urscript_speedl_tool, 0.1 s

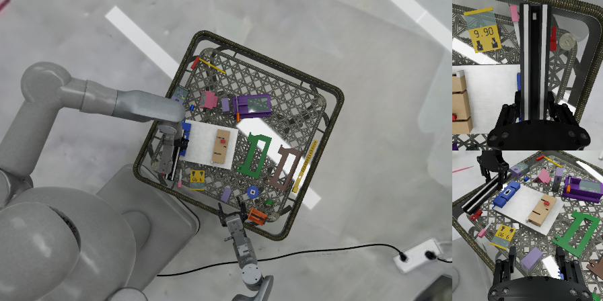R 11 1307 -49, -26 51 82, 95 -3 32, 56. L -178 1389 154, -5 97 -24, -98 0 21, 36. Camera 1491, 0 99 10, 100 0 0

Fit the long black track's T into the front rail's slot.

speedl(in_tool([0.000, 0.000, 0.000, 0.00, 0.00, 0.00]), a=5) # right
rq_move(50) # right
speedl(in_tool([-0.001, -0.013, 0.043, -0.02, -0.03, 0.00]), a=5) # left
rq_move(255) # left
